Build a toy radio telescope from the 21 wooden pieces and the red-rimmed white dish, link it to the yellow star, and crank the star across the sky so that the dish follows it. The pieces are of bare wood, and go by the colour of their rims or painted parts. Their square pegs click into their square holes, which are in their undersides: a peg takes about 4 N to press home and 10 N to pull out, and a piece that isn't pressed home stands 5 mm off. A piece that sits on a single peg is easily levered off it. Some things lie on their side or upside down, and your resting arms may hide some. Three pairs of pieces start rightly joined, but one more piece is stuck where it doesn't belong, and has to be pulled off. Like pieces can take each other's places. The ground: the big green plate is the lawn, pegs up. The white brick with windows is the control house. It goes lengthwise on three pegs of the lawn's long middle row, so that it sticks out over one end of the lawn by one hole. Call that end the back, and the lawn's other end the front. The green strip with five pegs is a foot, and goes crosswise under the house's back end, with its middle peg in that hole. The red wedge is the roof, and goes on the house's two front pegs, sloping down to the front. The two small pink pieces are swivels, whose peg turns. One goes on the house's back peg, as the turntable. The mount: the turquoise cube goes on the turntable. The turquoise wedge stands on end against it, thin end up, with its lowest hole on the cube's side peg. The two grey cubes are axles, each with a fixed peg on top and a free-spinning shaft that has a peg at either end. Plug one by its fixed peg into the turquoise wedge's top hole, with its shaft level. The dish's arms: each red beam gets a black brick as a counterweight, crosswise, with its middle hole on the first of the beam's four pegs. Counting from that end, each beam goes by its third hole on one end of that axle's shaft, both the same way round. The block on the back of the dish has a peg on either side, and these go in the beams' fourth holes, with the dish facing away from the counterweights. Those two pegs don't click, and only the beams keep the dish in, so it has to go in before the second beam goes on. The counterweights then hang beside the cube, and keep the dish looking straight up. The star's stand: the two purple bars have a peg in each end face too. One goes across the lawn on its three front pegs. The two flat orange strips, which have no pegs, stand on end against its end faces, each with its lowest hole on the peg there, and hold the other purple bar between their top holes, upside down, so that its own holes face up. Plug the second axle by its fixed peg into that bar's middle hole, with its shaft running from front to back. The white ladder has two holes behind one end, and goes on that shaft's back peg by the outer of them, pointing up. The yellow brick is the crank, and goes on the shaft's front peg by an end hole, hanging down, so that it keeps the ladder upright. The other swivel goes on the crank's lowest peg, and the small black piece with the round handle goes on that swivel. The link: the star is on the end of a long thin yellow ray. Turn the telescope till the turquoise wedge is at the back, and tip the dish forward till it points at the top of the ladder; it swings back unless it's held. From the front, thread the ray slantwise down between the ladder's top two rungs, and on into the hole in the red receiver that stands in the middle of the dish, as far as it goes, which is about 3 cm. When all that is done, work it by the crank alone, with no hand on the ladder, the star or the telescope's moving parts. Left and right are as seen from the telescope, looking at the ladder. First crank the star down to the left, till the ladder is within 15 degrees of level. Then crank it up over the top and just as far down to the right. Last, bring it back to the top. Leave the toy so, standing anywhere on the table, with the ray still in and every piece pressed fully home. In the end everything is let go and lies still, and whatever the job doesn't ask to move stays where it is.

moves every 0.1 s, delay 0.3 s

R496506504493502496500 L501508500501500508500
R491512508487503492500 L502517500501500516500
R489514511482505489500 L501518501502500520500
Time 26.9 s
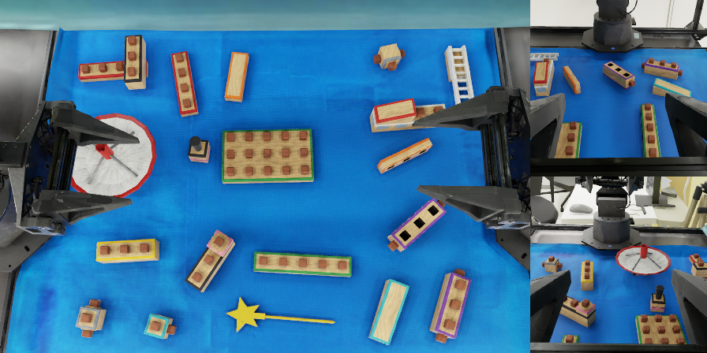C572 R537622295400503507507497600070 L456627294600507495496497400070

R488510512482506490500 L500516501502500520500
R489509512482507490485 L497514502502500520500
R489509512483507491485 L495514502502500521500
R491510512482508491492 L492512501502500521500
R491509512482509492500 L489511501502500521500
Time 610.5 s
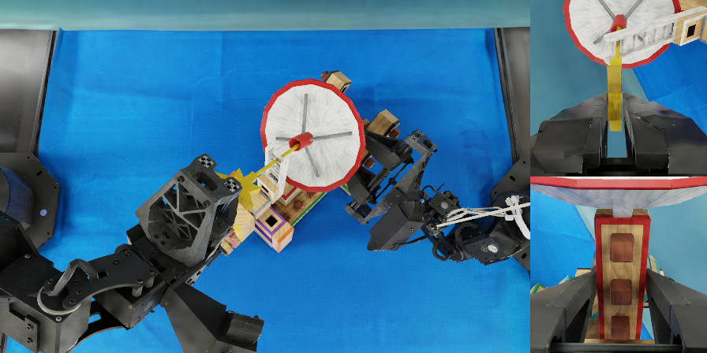C572 R523660317431500572551429549031 L488618284552563558455578456008

L497501502
L498500502
L498499502
hold
hold
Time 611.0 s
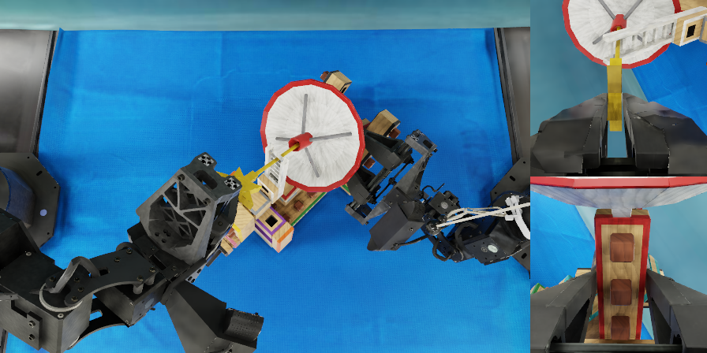C572 R523660317431500572551429549031 L488618284552563557455578456008

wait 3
L501502501
L502503502
L503503503
L503504504
L504505503
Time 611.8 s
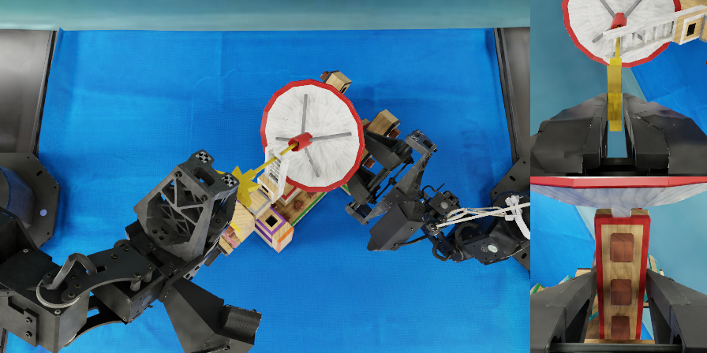C572 R523660317431500572551429549031 L488618285552563557456577455008

L504505504
L504506503
L504506503
L504506503
L504507503
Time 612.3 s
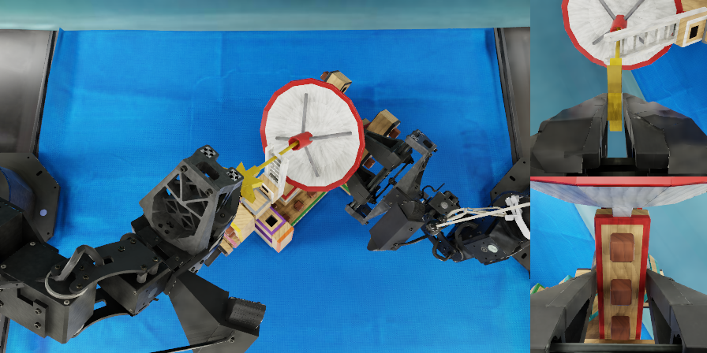C572 R523660317431500572551429549031 L489619286552563557456577455008

L505507504
L500500500500500500492
L500500500
hold
hold
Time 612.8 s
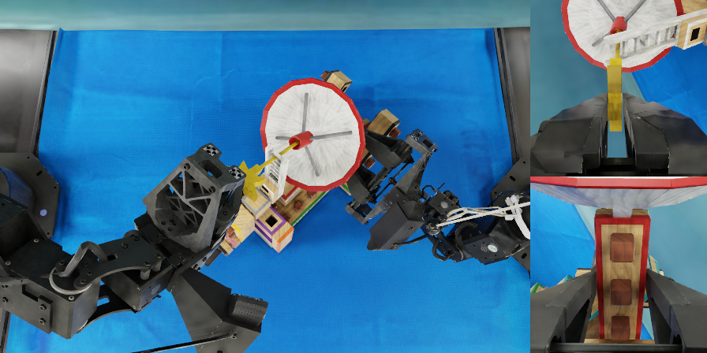C572 R523660317431500573551429549031 L489620287553563557456578455008

L500502501
L500503501
L501504501
L502504501
L502504502
L502504502
L503504502
L503505503
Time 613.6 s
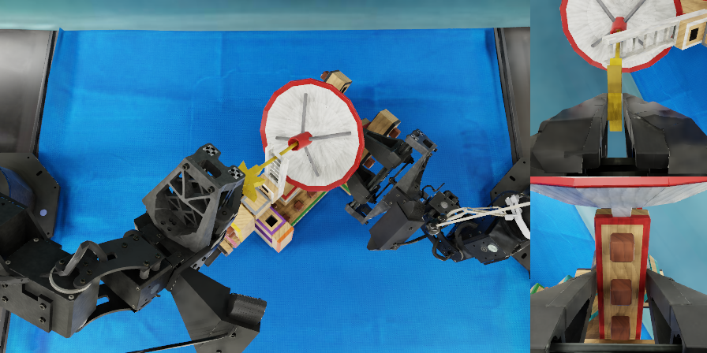C572 R523660317431500573551429549031 L489620287553563556456578455008

L504505504
L500500500
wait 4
L500499501499501499492
L500499503498502499492
L499499503498503499492
L499500504498503500492
L499500503498503500492
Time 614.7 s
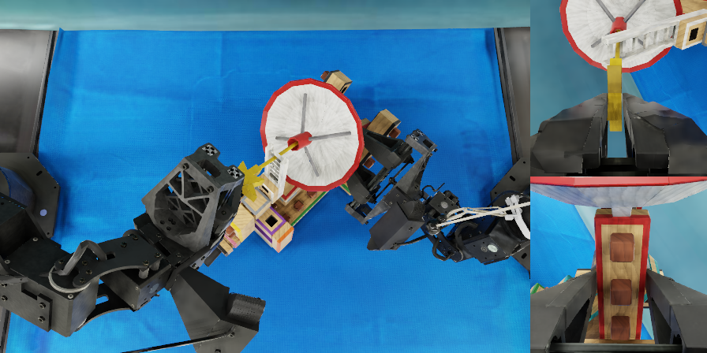C572 R523660317431500573551429549031 L489620287554564555456577454008

L499499502
L499500501
L500501501
L500502502
L501502502
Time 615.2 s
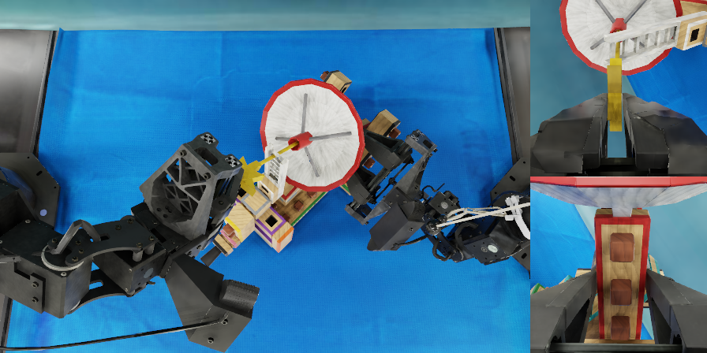C572 R523660317431500572551429549031 L489620288555565553456576453008

L501502502
L501502501
L501502502
L501503502
L502503502
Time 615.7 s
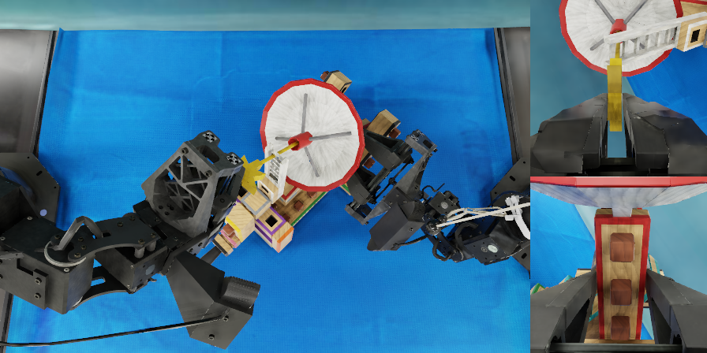C572 R523660317431500572551429549031 L489620289555565553456576453008

L502503502
L502504502
L502504503
L502504502
L502503502
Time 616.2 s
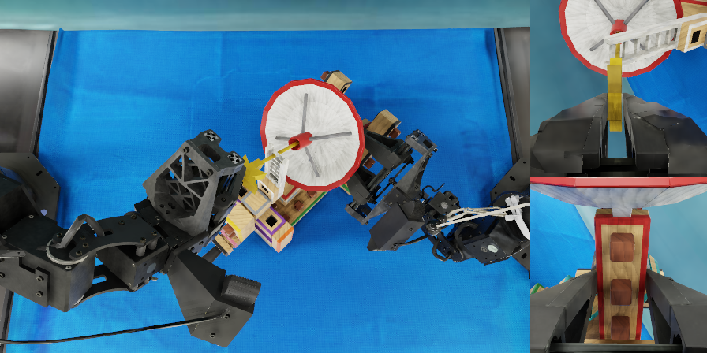C572 R523660317431500573551429549031 L489621289555565552456576453008

L502503502
L501503502
L501503501
L500500500
hold
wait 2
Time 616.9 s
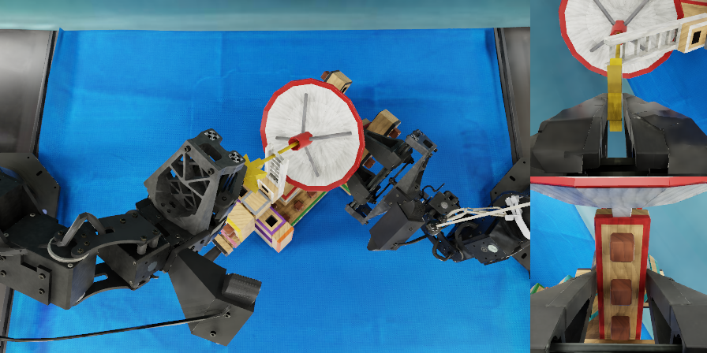C572 R523660317431500573551429549031 L490621289556565552455576453008

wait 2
R500501500500500499514 L500500500500499500514
R500500500500500500514 L500500500500499500513
R500500500500500500511 L501500500500500499510
R501502501 L501500498
R501502501
R501502501
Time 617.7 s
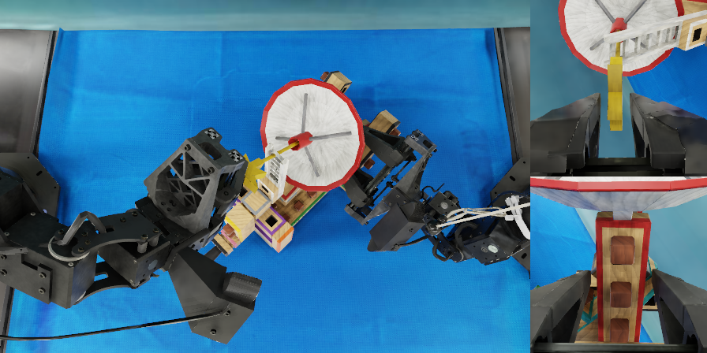C572 R523660317431500572551429549043 L489621290555565553455576453020

R501502501
R502502499 L498499497
R504501497 L497497496
R507501494 L495494495
R510500492 L493491493
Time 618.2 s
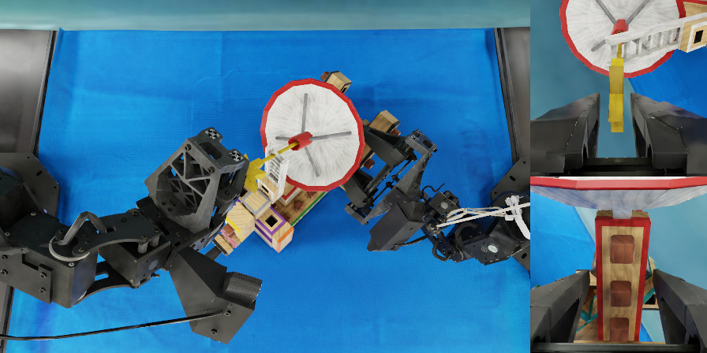C572 R523660317431500573551429549043 L490621290556564553456577453020

R513501490 L491486490
R516501488 L489482489
R519501485 L487477486
R521500484 L486475485
R507503481495495498500 L491469487496497497500
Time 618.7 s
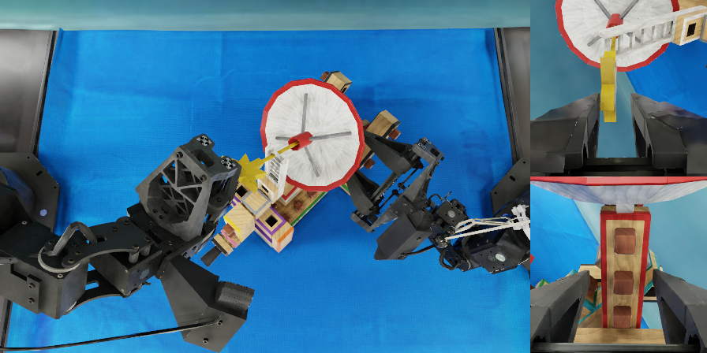C572 R526660313431500572551429549043 L487620287554565553454576454020

R492507480489489496500 L498465489494493497500
R483508478486485495500 L500464488490488497500
R480507475487483495500 L501468485488484497500
R480504472488483495500 L500488482488482497519
R481502470488483495500 L499508480488482497519
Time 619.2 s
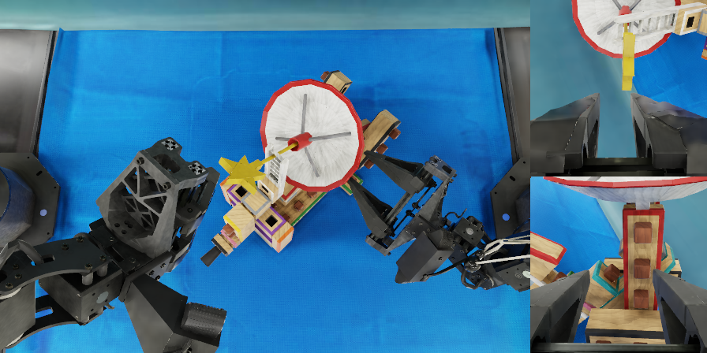C572 R526661303424510564543434562043 L483608283552566554461575446020

R484499469489483495500 L498523481489482497511
R486497470490483495500 L498528482490482497500
R489495469492482495500 L497529483491481497500
R490494468493482495500 L495531483492481497500
R493492466494481495500 L494533484494481497500
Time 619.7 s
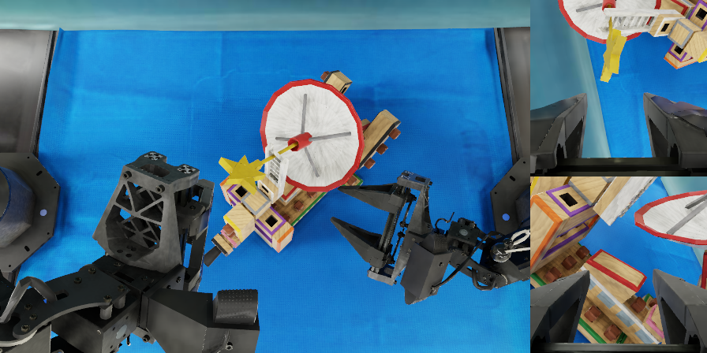C572 R519663289411526538519445582043 L483610276540573555485565425038

R495490465494480494500 L492534485495481498500
R500489465496479494500 L491536486496480498500
R503487465497479494500 L490537487497480498500
R507488468499480494500 L491540487498481497500
R509488472500481494500 L491541488499482497500
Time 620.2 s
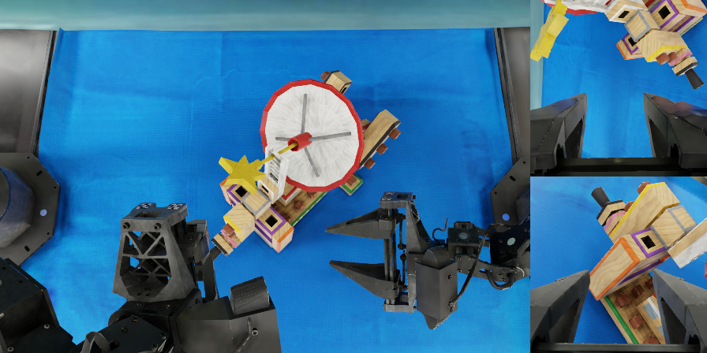C572 R516660273407536506488454588043 L480624270527577558516556419038

R507491482501487495500 L493532491499487499500
R508493486502488495500 L493532493500489499500
R510492486503487496500 L493536494500489498500
R512492487503487495500 L493539493501489498500
R513493489504488495500 L492540494501491499500
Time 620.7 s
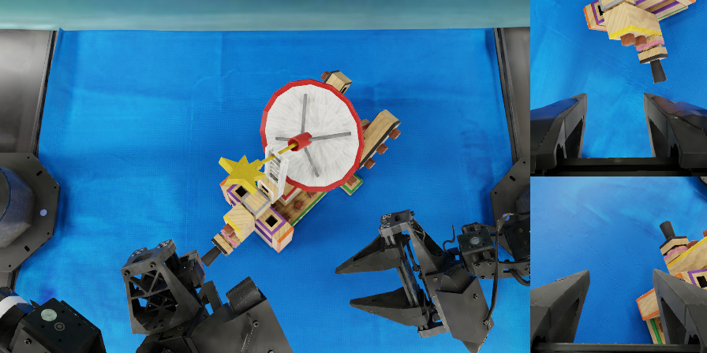C572 R521655261412545482461456581043 L477639266516577561541551425038

R514493491505488495500 L491541495501492499500
R515494492505488495500 L491541496501492499500
R519494495507487494500 L491541500501493499500
R523494497509486493500 L491542503501494500500
R518495499507490494500 L492531503501496501500
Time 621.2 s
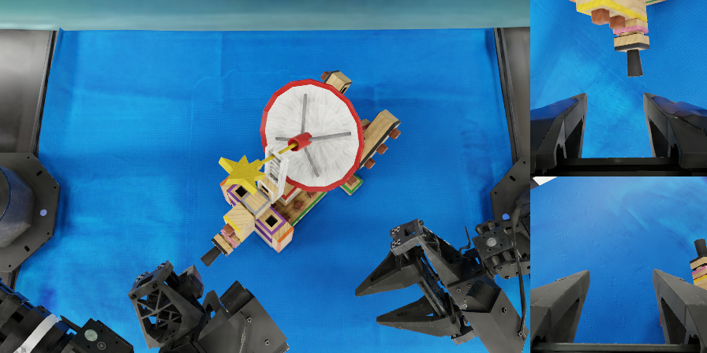C572 R528653255422553467442455568043 L475656264510577564555549433038

R520496504509491494500 L495523507
R526497508512489492500 L497520512
R531497515516489491500 L498513511
R533498520517490491500 L499507508
R520499515512494494500 L499502505
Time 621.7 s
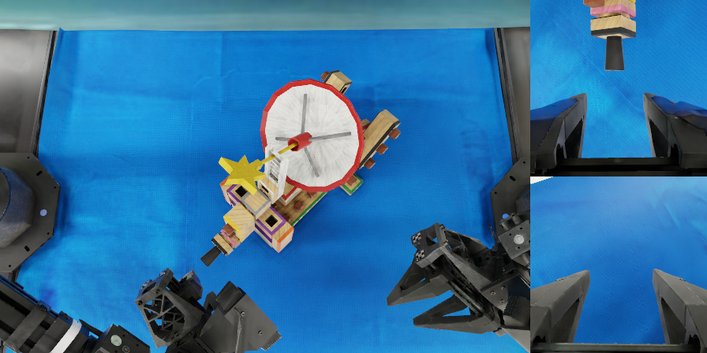C572 R541651255436567462424454546043 L473670266507576564559549436038

R519499518511496494500 L498501503
R522499522513497493500 L498501503
R520499521512497493500 L498501503
R517498520511499494500 L499500502
R514499519509500494500
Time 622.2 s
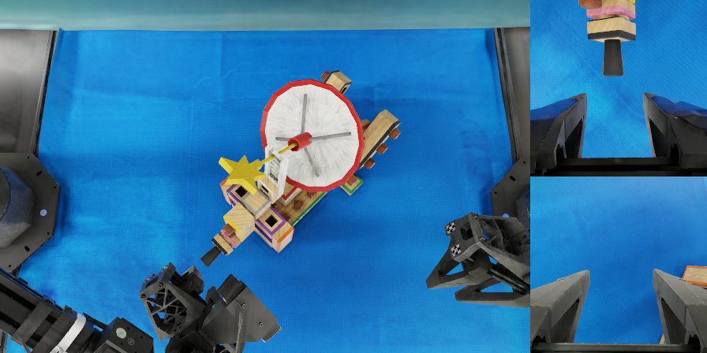C572 R553650263447580471416454528043 L473671267507576564559549436038

R512498517508500495500
R509499514507500496500
R507499511506500496500
R506499509505500497500
R504499508504501497500
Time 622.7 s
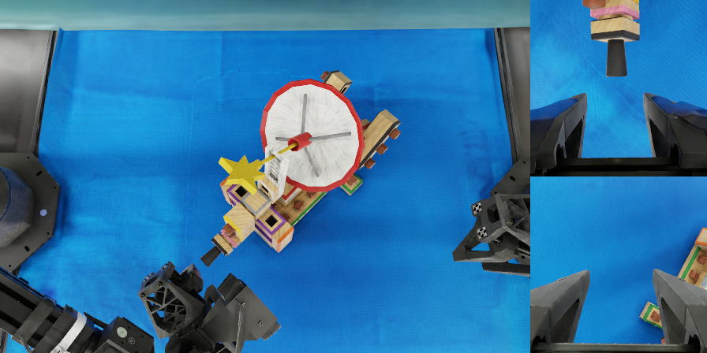C572 R560649270452586480413456522043 L473671268506576565559550436038

R503499506503501497500
R503499506502501497500
R504499506503501497500
R502500505502501498500
R500500503
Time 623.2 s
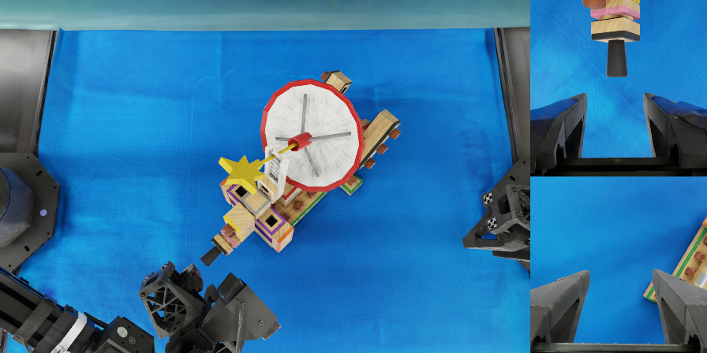C572 R563649273455588485411458519043 L473671268506576565559550436038

hold
hold
R498501500
R498502499
R498501499
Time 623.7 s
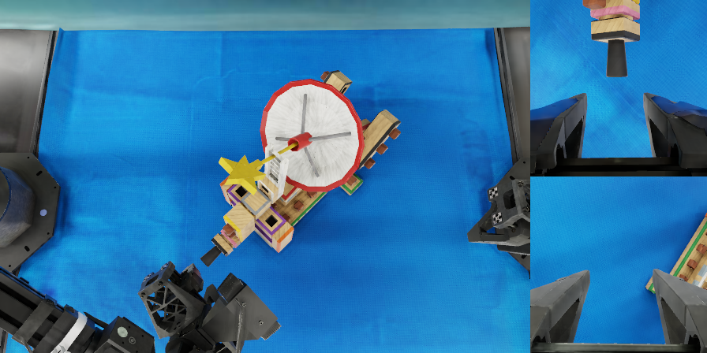C572 R564648275455588487411458519043 L473671268506576565559550437038

hold
hold
hold
hold
hold
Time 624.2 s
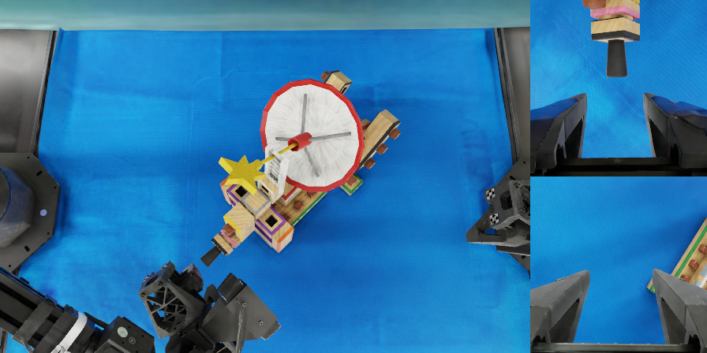C572 R563648275456589487411459519043 L473671268506576565559550437038

L500504504497499497500
L500507507494500494500
L499510512492499492500
L500508514491499490500
L500508513492499492500
L500507510494500494500
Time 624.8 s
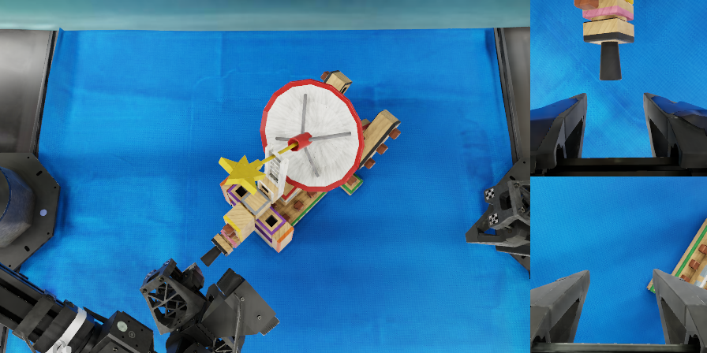C572 R563648274456589487411459519043 L473674269510579561561544434038

L499504507496500496500
L499503506498499498500
L500504505
L499503506
L499505506
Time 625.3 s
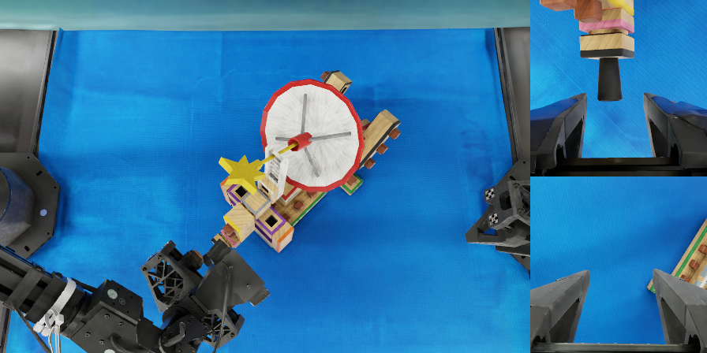C572 R563648275456589487411459519043 L474678273515582555564534431038

L498506506
L498507506
L498508506
L498507506
L497505504
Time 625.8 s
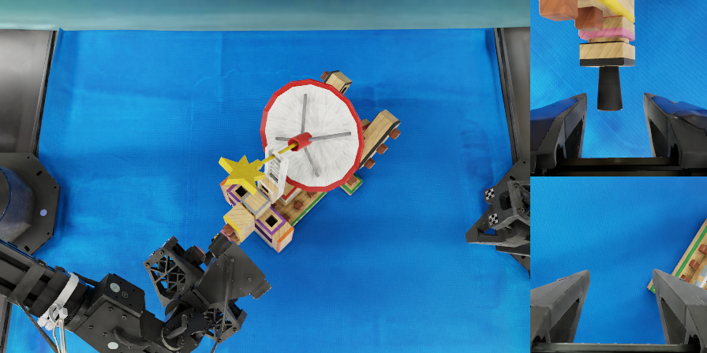C572 R563648275456589487411459519043 L474679274516583554565532431038

L497505503
L496504502
L496504502
L496504502
L498503502
L498502501
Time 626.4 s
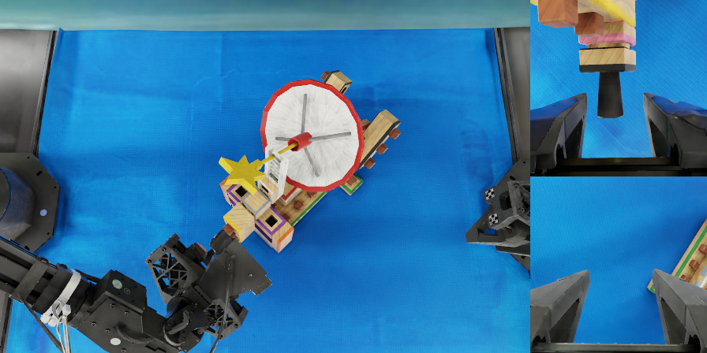C572 R563648275456589487411459519043 L474680275516583554565532431038

hold
hold
hold
hold
L500499500500500499461
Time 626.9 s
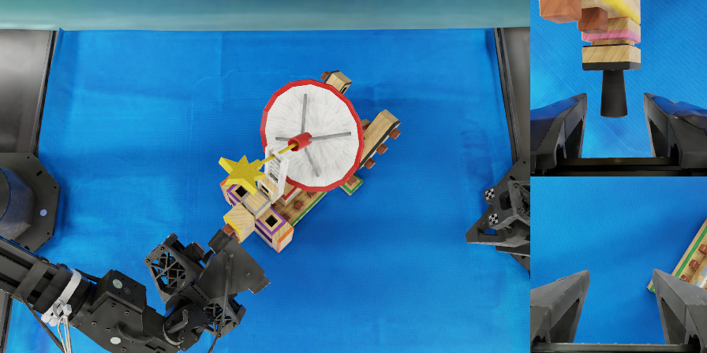C572 R563648275456589487411459519043 L474681276515583554565533431038

L501499500500501499461
L501500499500501500475
L500499499500501500486
L500499499500501500486
L501499499500501500486
hold
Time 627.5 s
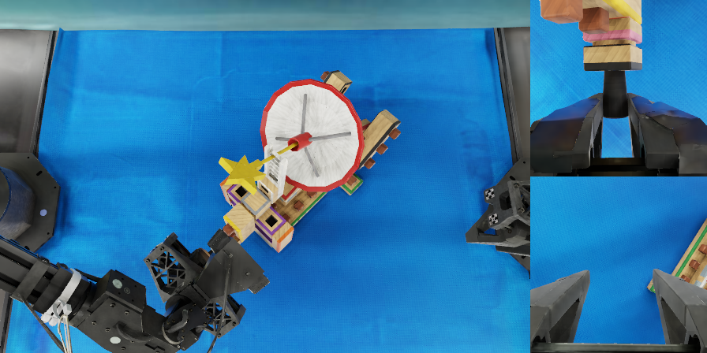C572 R563648275456589487411459519043 L474681276516582554565533431015

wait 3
L498499502
L496499504
L494498505
L493497506
L492496508
L492496509
L491494509
L491493509
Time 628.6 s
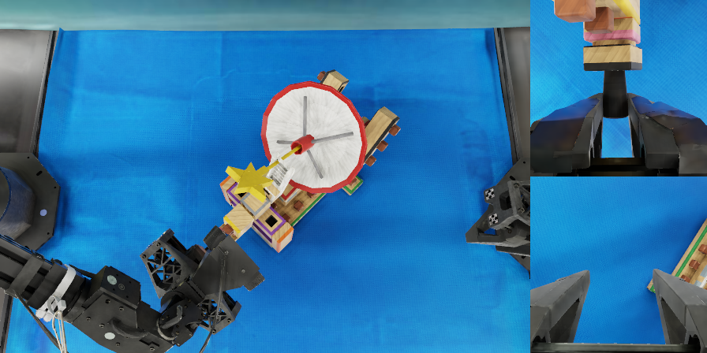C572 R563648275456589487411459519043 L472681278516582555564533431015

L491491510
L491490510
L491489509
L492488509
L493487507
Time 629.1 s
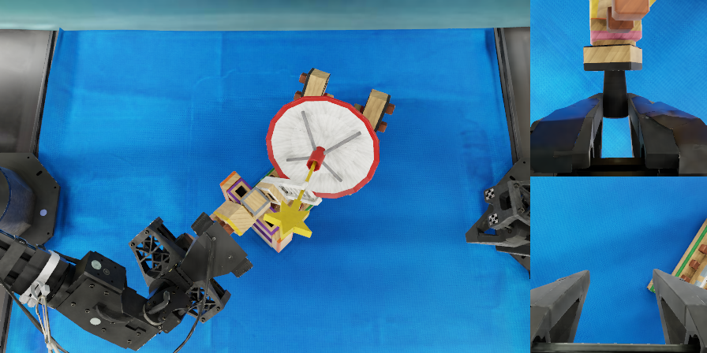C572 R563648275456589487411459519043 L468679282516582554564533431015

L493487507
L494487506
L495486505
L496486504
L497486504
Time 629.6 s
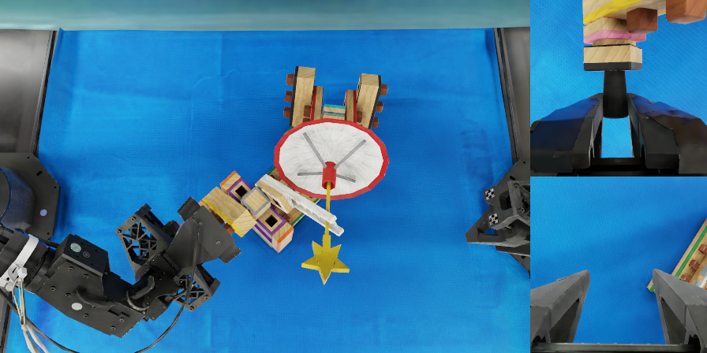C572 R563648275456589487411459519043 L465674286516582555564534431015

L497487503
L498488502
L499489501
L499490501
L500493501
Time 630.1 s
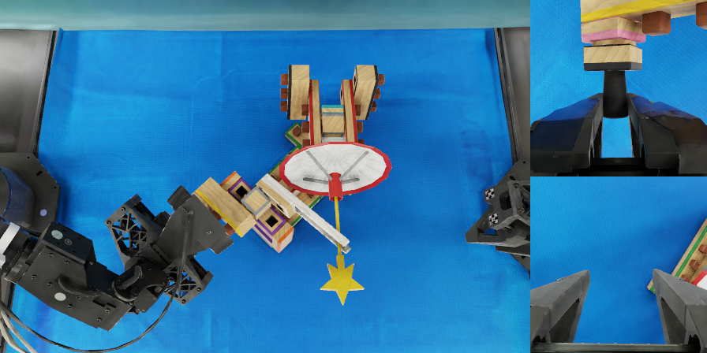C572 R563648275456589487411459519043 L463669287516582555564533431015

L500496500
L500497500
L501497500
L501498500
L501498500
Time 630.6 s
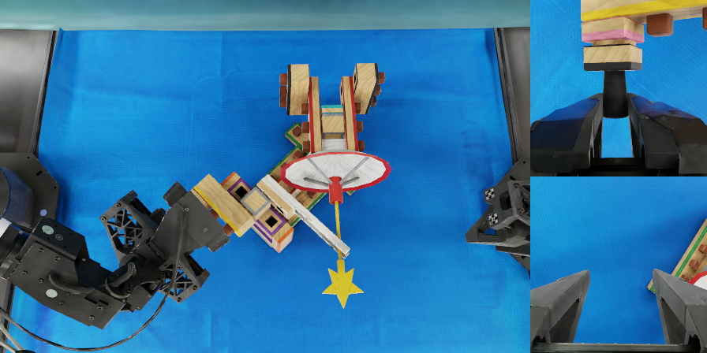C572 R563648275456589487411459519043 L463667287516582555564534431015

L501498499
L501498499
hold
hold
hold
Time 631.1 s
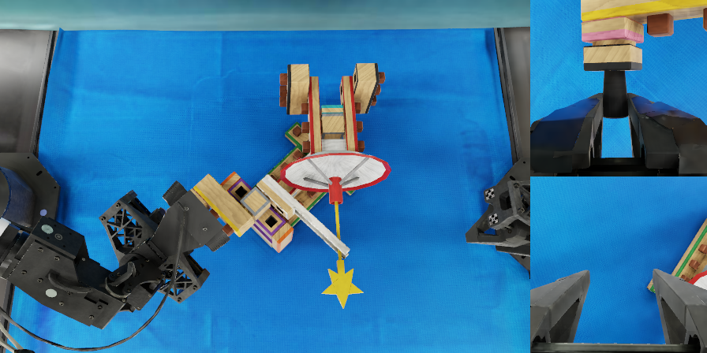C572 R563648275456589487411459519043 L463667287516582554564533431015

hold
L501503500
L501505499
L502509499
L502511498
L502514498
L502516498
L502517497
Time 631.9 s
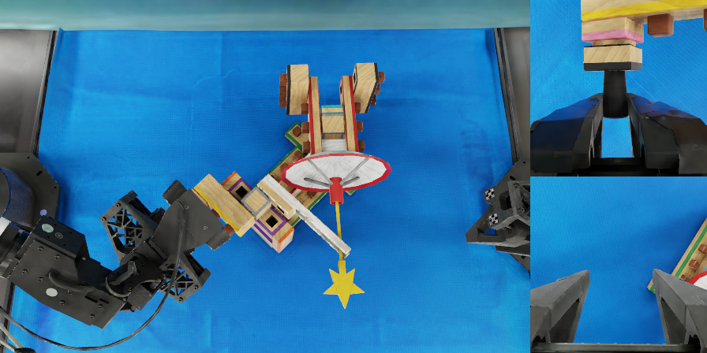C572 R563648275456589487411459519043 L463667287516583554565532431015

L503517496
L504517496
L504516495
L506515494
L506515492
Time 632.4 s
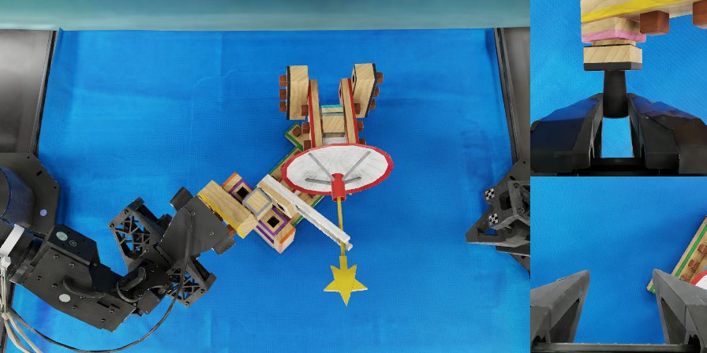C572 R563648275456589487411459519043 L465673285516583553565532431015

L508514491
L509513490
L510512489
L511511488
L512510487
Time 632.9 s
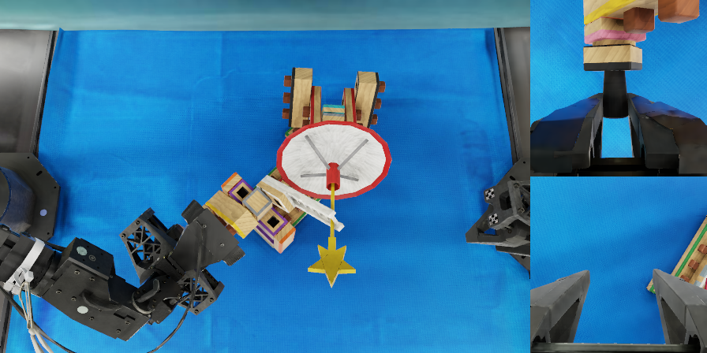C572 R563648275456589487411459519043 L467677283515583554565532431015

L512508486
L512506486
L512504486
L512502486
L513501486
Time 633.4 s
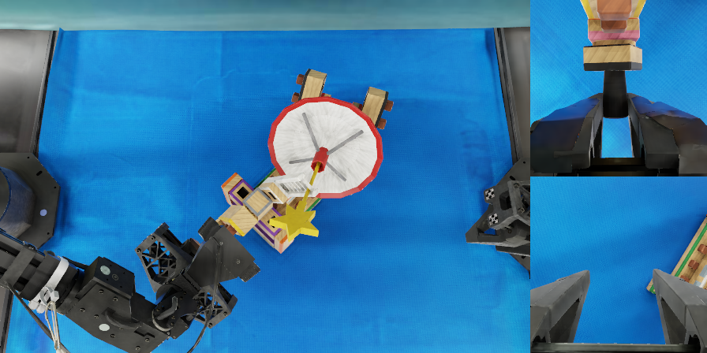C572 R563648275456589487411459519043 L472680278515583554565533431015

L512499485
L512498486
L511496487
L510495487
L509493488
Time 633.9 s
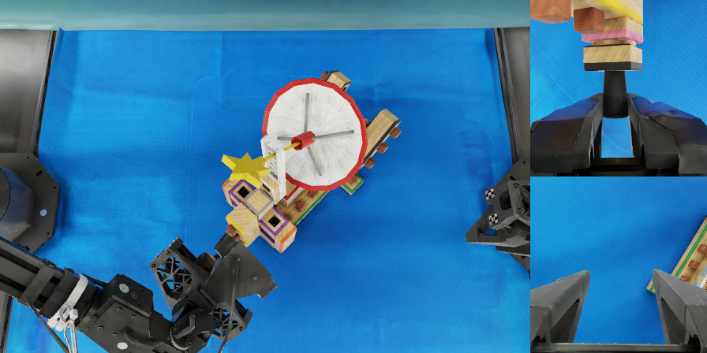C572 R563648275456589487411459519043 L477680273515583554566532432015

L508493488
L508492491
L507492492
L506491493
L505491493
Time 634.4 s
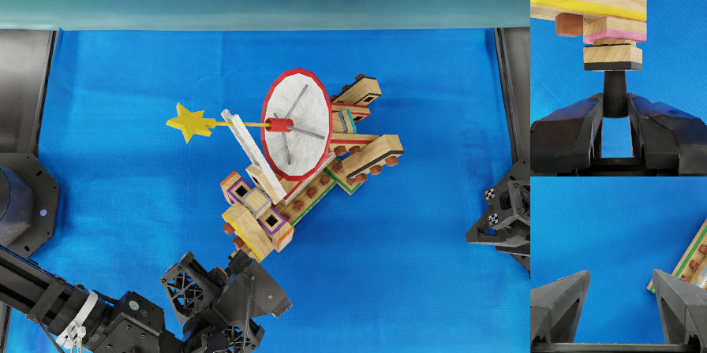C572 R563648275456589487411459519043 L481676268516583554565532431015

L504491494
L504491495
L502492496
L502492496
L502493497
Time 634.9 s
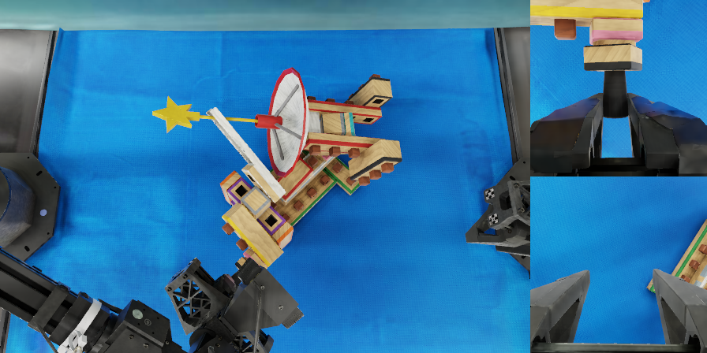C572 R563648275456589487411459519043 L484671265516583554565532431015

L501493497
L501493498
L501493498
L500495498
L500497498
